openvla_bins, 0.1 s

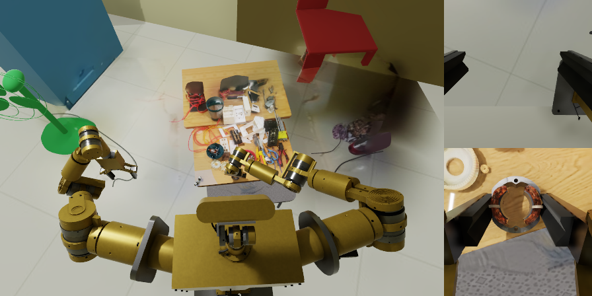R 81 157 1499, 10 18 98, 98 17 -13, 49. L -459 142 1216, 2 52 86, 100 -4 1, 91. Camera 1404, -2 -50 -87

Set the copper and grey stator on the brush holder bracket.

128 128 128 128 128 128 98 128 128 128 128 128 128 255
